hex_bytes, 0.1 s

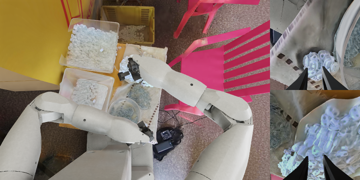R 10 895 247, 0 100 -1, -38 1 93, 24. L 39 923 -78, -3 100 6, -53 -6 85, 22. Camera 959, 0 99 17, 100 0 0

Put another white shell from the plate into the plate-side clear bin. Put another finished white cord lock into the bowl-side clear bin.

7FE801806800800800BA78008087FA7FA805809C3C
